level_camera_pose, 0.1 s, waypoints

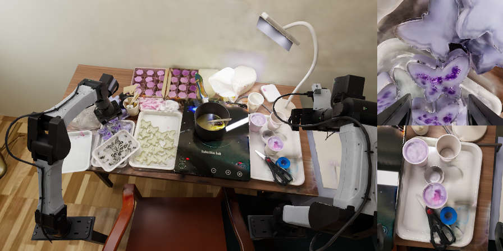R 402 615 402, 0 88 47, 100 0 0, 98. L -318 861 555, 3 100 7, 82 -7 56, 49. Camera 916, 2 85 53, 100 -3 0
R601654351500588547600500500098 L421715389503600507582493556049

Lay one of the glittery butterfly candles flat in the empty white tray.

L421717390503600507583494556049
